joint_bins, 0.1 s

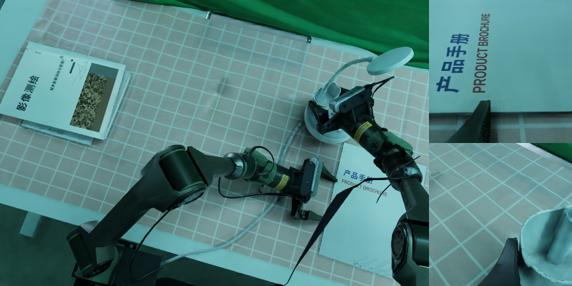R joints 8 118 -69 -76 -36 52, 496 -103 101, 60 64 -47, 73 -69 0, 70. L joints -47 136 -76 68 -44 -33, 283 -174 12, 0 -91 -41, -100 0 0, 95. Camera 23 31 1032, 29 9 -95, 30 -96 0

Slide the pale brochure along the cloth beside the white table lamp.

128 128 128 128 128 128 135 125 131 121 129 131 123 244
